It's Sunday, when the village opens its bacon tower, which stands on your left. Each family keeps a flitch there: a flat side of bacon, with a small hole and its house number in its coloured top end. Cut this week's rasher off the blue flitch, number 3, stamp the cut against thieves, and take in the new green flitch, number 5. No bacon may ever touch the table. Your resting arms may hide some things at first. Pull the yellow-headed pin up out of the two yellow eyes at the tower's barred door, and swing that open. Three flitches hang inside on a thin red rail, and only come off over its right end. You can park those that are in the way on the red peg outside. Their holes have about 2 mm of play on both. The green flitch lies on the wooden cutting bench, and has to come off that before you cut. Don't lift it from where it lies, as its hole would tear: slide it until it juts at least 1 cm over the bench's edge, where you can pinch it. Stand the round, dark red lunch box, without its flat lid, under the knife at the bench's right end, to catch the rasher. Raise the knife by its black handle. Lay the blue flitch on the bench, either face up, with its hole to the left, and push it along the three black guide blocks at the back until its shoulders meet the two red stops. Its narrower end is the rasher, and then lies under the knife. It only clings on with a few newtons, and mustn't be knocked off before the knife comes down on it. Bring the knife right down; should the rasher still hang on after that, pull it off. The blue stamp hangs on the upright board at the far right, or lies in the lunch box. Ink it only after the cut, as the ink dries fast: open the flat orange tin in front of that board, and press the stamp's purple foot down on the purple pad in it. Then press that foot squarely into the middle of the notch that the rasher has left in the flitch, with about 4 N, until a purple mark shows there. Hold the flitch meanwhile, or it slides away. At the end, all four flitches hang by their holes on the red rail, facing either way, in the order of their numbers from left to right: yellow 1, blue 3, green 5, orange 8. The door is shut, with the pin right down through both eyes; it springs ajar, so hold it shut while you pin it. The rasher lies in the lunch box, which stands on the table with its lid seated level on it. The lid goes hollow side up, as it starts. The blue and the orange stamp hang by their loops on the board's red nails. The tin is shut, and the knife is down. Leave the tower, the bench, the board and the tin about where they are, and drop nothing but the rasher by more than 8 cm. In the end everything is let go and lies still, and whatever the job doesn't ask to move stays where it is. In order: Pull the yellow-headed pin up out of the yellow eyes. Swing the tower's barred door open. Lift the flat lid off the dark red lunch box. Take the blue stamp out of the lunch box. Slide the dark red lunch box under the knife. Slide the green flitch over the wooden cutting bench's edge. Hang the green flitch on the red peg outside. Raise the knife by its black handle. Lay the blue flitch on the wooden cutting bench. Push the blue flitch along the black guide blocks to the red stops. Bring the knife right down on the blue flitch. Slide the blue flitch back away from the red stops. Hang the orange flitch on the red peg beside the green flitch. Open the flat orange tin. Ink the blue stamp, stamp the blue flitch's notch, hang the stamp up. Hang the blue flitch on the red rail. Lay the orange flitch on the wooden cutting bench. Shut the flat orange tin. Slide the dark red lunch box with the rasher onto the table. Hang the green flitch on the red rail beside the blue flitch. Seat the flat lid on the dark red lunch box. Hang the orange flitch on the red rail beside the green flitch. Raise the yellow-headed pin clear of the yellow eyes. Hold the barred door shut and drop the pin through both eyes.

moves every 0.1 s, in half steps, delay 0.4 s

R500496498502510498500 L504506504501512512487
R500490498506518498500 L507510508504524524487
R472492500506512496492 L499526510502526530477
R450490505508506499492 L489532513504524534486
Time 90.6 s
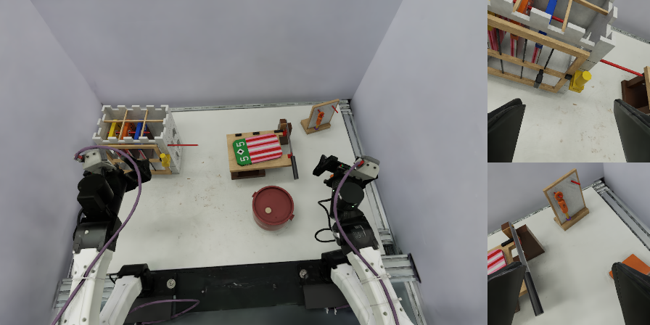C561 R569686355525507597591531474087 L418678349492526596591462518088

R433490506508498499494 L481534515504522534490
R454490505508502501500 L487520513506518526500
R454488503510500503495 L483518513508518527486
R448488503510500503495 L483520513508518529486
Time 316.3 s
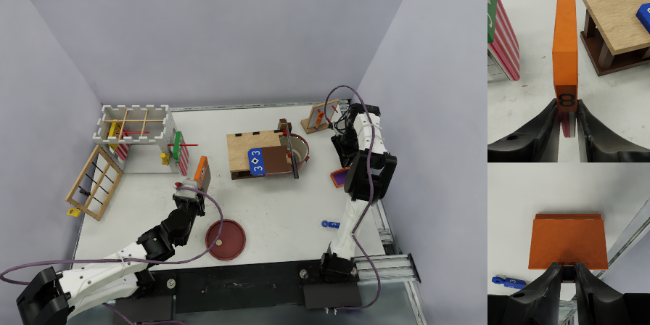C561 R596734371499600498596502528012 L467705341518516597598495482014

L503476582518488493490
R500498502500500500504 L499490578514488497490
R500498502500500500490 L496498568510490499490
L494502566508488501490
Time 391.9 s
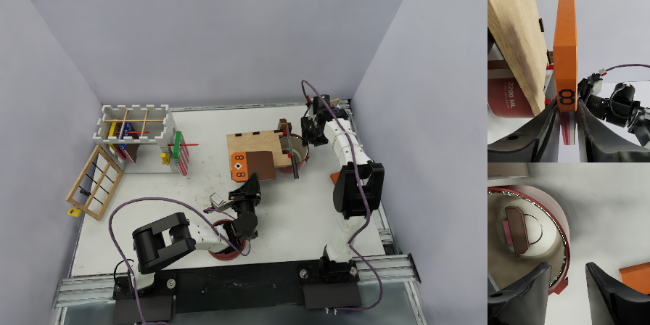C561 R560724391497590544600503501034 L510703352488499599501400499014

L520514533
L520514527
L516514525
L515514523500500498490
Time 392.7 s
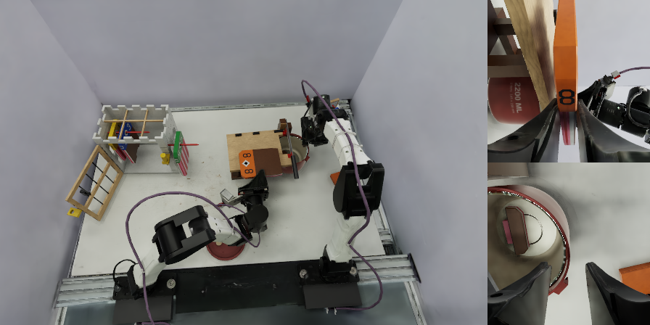C561 R560724391497590544600503501034 L514710359486500599499400500014

L507500514
L509498513
L509498513
L509498513
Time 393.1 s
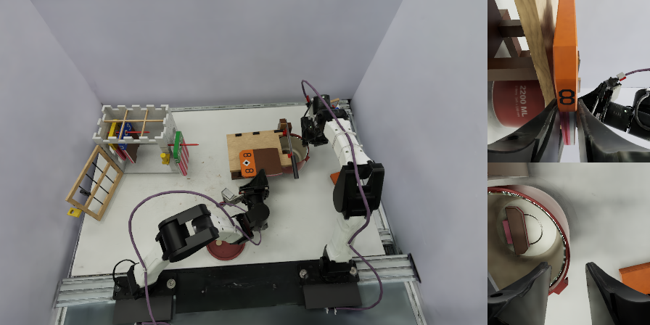C561 R560724391497590544600503501034 L515713361485500599500400500014

L507500510
L504504506
L502504502
hold
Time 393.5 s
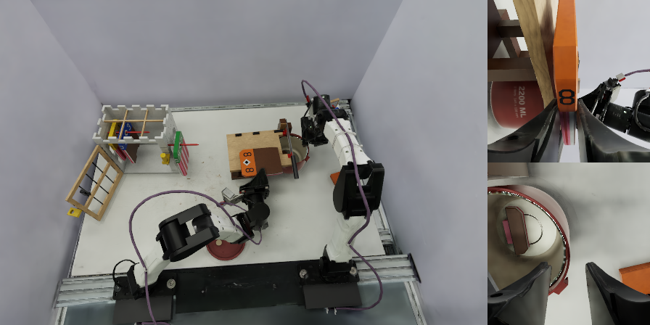C561 R560724391497590544600503501034 L515712362485500599498400499014

hold
hold
R500502506502500498500
R499506512504500498500
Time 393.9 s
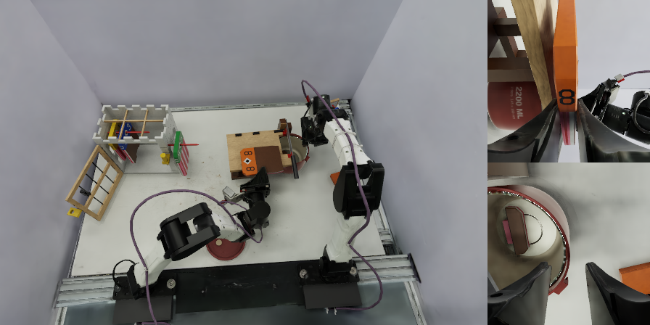C561 R560724391497590544600503501034 L516712363485500599497400499014

R499518512
R497530512
R497542510
R496548506
R496546502500500500500
R496542496498500498500
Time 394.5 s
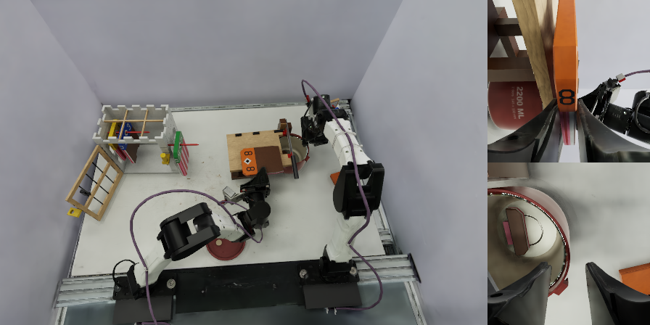C561 R560725392497589546600503501034 L516712363486500599498400500014

R498532498498500498466
R498522502500500500466
R498514506502500498480
R500514504500500498492
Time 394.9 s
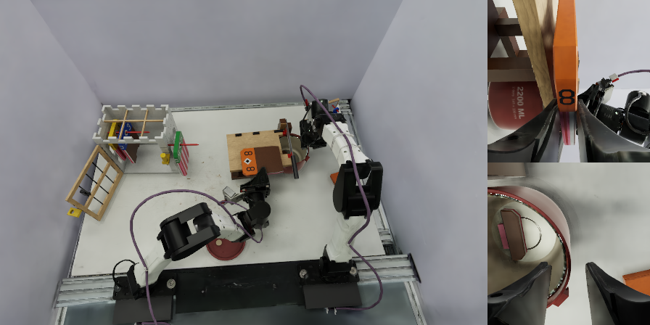C561 R560730390497590544600503501034 L516712363486500599498400500014

R500514504500500498492
R500514504500500498492
R500514498502500498492
R500512494504500498492
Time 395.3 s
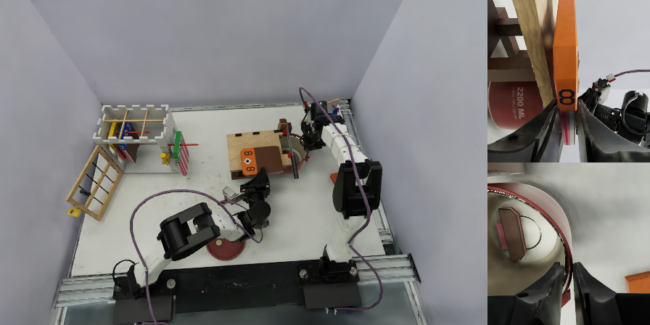C561 R560731390497590544600503501008 L516712363486500599498400500014

R504512474
R505512456
R506512436
R507512418490500497492
R508514404484500497492
R511514396480498497492
R511514394480498497492
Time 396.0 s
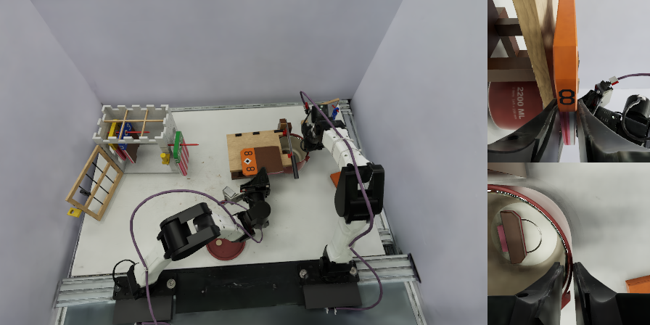C561 R560731390496586551600504501008 L516712363486500599498400500014

R511514392480498497492
R511514392480496497492
R511514392480496497492
R511514392480496497492
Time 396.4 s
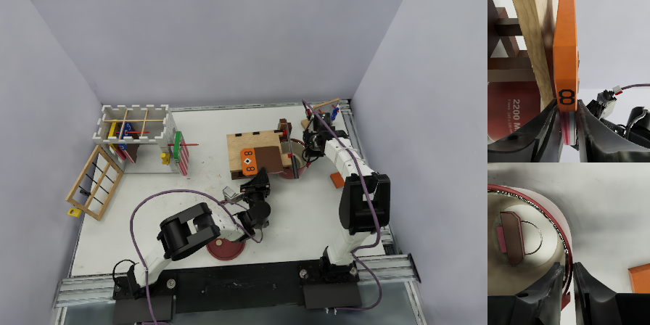C561 R560731381497585552600504500008 L516712363486500599498400500014

R511514392480496497492
R511514392480496497492
R511514392478496497492
R513514393478496497492
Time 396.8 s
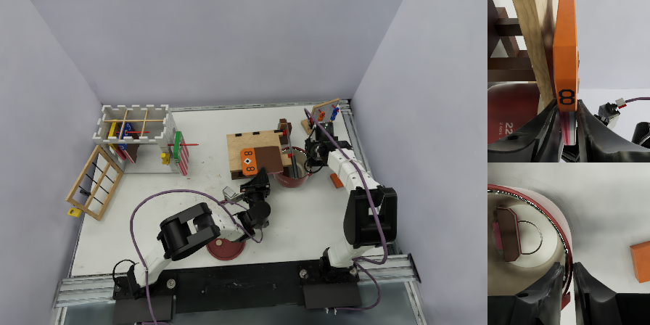C561 R561731372497585552600504500008 L516712363486500599498400500014

R513514391478496497492
R513512389478496497492
R513514387478496497492
R513512389478496497492
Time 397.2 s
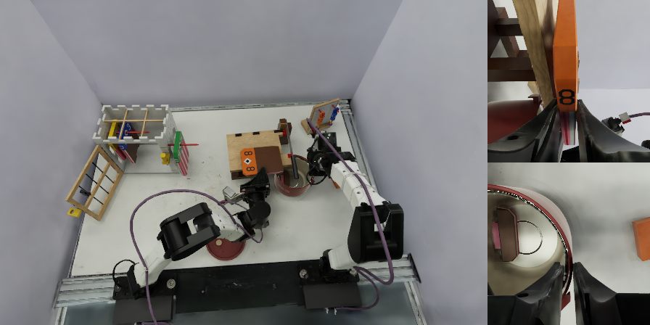C561 R561731362497586552600504499008 L516712363486500599498400500014

R515514393480496497492
R514514411480496497492
R513512417480496497492
R511512423480494497492
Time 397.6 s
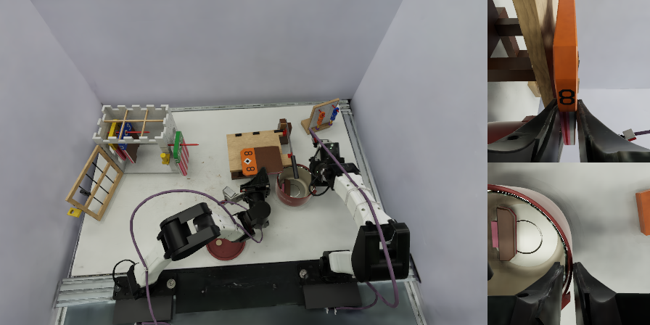C561 R562731352496586551600504499008 L516712363486500599498400500014

R511514423480494495492
R511514429482494495492
R512514433482496495492
R512514439484496495492
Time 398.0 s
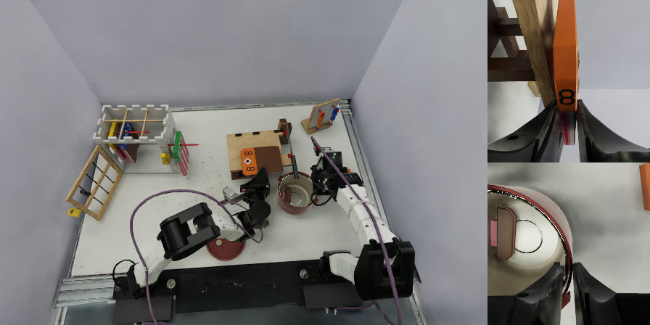C561 R562731345496586550600505500008 L516712363486500599498400500014

R512514437484496495492
R512516437484496495492
R512516441482496495492
R514518443482496495492
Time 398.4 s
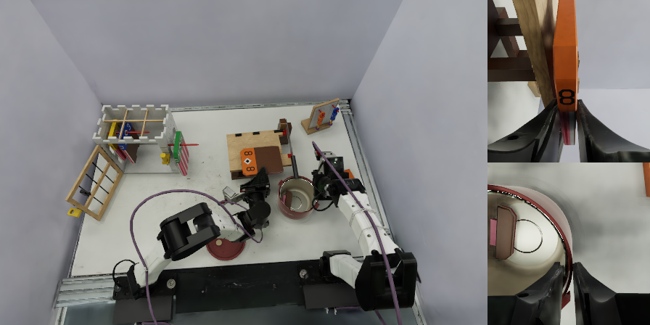C561 R563731341496586550600505500008 L516712363486500599498400500014

R512520443482496495492
R512520445482496495492
R511520447482496495492
R511522451480496495493
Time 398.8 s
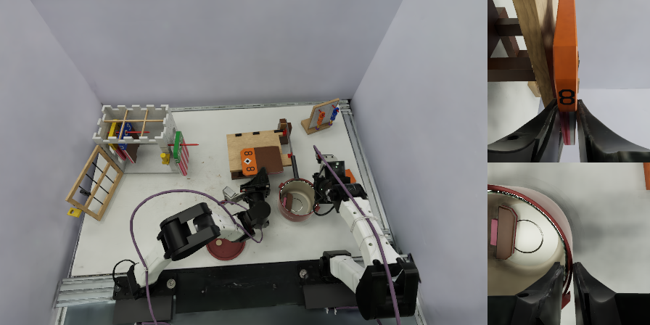C561 R563731339496586551600505500008 L516712363486500599498400500014

R511522453480496495493
R511522453480496495493
R511522453480496495493
R511522453480496495493
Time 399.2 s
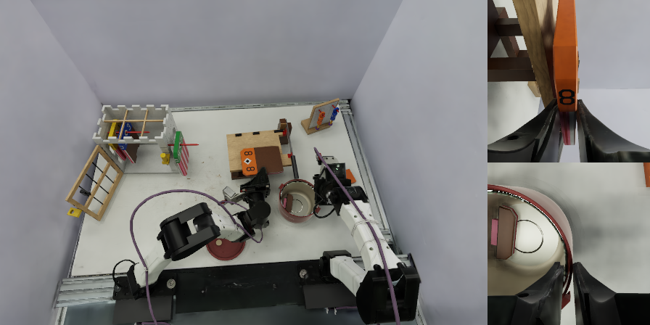C561 R563731338496585552600505500008 L516712363486500599498400500014

R509520458480496495493
R508518462482496497492
R506516468484498497492
R506516468484498497492
R504514468484500497492
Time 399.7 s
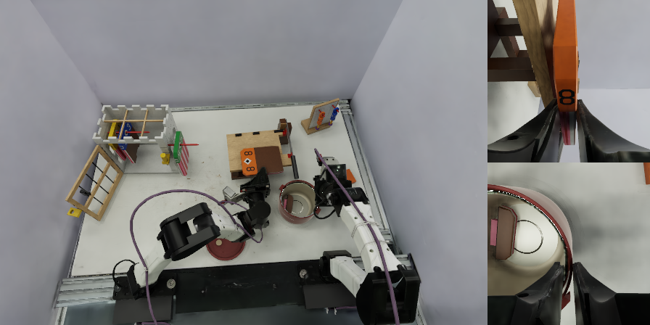C561 R563731336496586552600504501008 L516712363486500599498400500014

R504514470484500497492
R504514470484500497492
R504514472484500497492
R504514472484500497492
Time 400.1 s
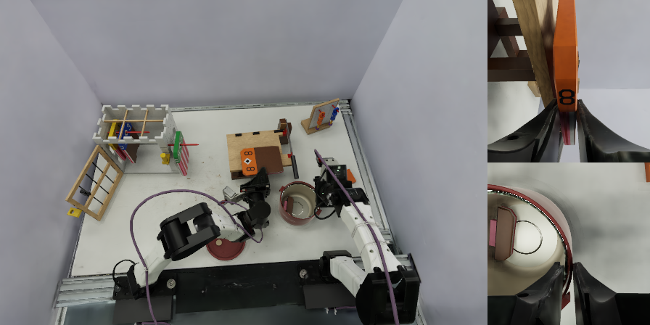C561 R564731336496586551600504502008 L516712363486500599498400500014

R504514472486500497492
R504514472486500497492
R504514472486500497492
R504514472486500497492
R504514472486500497492
R504514472486500497492
R504514474486500499492
R504514474486500499492
R504514474486500499492
R504514476486502499492
R504514476486502499492
R504514476486502499492
R504514476486502499492
R504514476486502499492
R504514476486502499492
R504514476486502499492
R504514476486502499492
R504514476486502499526 L498500500502498498490
R504514476486502499526
R504504462480502499523 L498506500
R500470494498504502500 L500516500502498498490
R496428524514506503500 L500524500
R493398544522506503500 L500530502
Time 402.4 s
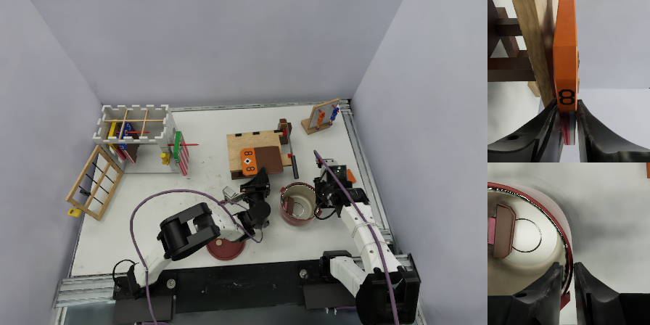C561 R564735328496592540600502504032 L516712363486500599498400499014

R491384578538506504500 L498522502500498502521
R490386598548506505500 L498510502500498500521
R488416591546506507500 L495502492500494498519
R489436581542504507500 L491508479498492502500
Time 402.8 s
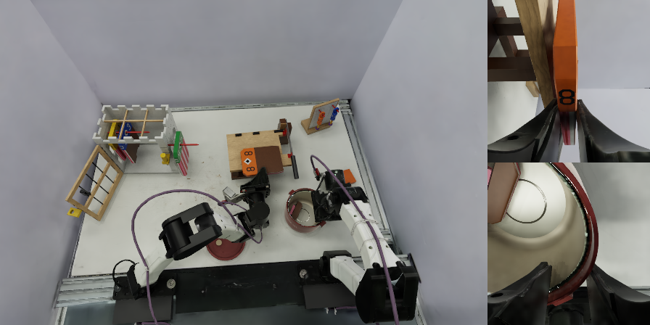C561 R566733318498597524600501504033 L516714363486499599498400499014

R489448577540504507500 L491512457498492506500
R487452577540504507500 L494512437497494508500
R487452581542504507500 L485508427497500522500
R487450581542506507500 L471502428496506536500
